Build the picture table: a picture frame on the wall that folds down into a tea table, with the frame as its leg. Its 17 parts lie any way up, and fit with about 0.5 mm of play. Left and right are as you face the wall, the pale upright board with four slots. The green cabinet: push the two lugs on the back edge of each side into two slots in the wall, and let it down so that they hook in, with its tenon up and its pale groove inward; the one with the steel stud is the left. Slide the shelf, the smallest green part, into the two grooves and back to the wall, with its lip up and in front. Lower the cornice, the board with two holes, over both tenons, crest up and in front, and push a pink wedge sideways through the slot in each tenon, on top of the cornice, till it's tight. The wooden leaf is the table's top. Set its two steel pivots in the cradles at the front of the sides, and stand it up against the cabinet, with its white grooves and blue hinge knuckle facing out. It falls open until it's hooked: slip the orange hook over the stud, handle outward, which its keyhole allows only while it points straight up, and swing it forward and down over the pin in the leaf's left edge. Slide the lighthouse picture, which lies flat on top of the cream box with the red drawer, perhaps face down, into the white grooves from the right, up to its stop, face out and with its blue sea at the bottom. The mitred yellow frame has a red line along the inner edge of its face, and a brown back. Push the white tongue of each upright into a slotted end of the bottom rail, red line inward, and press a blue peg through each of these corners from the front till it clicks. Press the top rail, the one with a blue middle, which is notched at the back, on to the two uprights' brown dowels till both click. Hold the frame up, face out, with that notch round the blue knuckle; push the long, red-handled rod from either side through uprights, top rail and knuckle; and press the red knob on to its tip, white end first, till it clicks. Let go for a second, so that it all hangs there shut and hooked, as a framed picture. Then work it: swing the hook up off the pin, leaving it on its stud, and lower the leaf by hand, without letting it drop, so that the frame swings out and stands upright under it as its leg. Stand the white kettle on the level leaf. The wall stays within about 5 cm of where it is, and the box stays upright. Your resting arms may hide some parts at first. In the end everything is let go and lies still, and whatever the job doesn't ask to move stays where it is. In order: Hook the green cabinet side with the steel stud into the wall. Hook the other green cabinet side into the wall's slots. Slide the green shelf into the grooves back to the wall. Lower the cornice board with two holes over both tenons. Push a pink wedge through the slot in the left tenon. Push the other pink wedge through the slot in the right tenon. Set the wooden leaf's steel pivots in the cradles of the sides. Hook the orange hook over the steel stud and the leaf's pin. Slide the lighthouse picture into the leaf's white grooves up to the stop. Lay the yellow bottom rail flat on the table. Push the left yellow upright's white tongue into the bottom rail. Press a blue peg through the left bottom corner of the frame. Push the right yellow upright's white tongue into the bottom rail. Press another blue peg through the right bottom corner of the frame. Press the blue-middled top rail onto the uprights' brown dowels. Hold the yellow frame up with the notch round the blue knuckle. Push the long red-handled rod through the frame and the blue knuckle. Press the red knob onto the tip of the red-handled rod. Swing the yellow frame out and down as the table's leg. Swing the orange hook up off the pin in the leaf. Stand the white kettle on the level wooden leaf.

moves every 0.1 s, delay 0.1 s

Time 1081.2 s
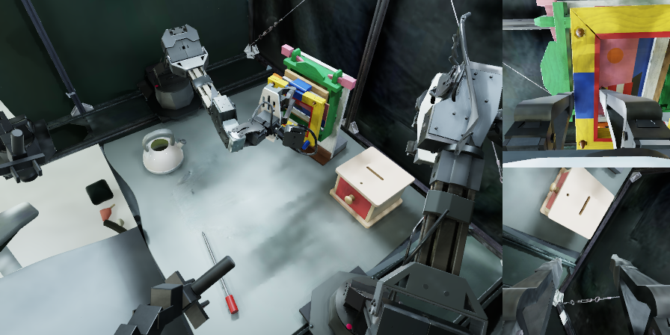C549 R575608363517589543531454583047 L526629427565502576502400501025

L504485506498499496490
L504485507498499496490
L504484507498499495490
L503485506498499495490
L503486507499499496490
L503486507498498496490
L504486506498498496490
L503486505498499496490
L504486506498499496490
L504486506499499496490
L503486506499499496490
L503486506498499496490
L504485506498499496490
L503486506499499496490
L504486506499499496490
L503486506499499496490
L504487506499499496490
L503487506499499496490
L503487506499499496490
L504486506498499496490
L503486506499499496490
L504486506499499496490
L503486506498499496490
L502487508499499496490
L502486510499499496490
